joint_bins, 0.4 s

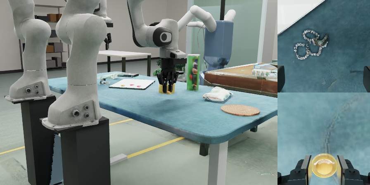R joints 1 13 1 -143 0 156 47, 472 -240 54, 0 1 -100, -100 2 0, 27. L joints 6 -17 0 -146 0 130 52, 422 290 227, 0 0 -100, -100 3 0, 85. Camera -483 -1158 326, 63 75 -22, 77 -64 0

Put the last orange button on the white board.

142 127 133 130 125 125 150 0 128 128 128 128 128 128 128 255
